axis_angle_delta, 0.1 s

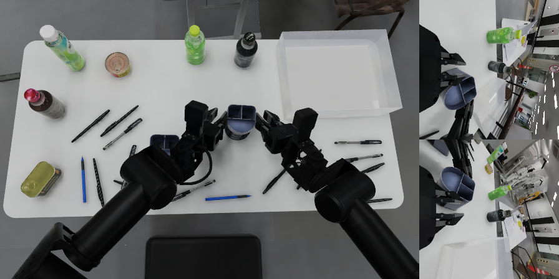R 534 -179 82, 77 37 -51, 28 -93 -24, 25. L 544 -54 82, 71 -49 -51, -43 -87 24, 24. Camera 302 6 847, 22 -4 -98, -4 -100 3

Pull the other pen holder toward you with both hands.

right position: -3.9 0.9 0.0; rotation: 0.34 0.14 0.93 2.7; gripper: 2.6
left position: -4.3 -0.7 0.0; rotation: -0.80 0.42 0.42 1.3; gripper: 2.6
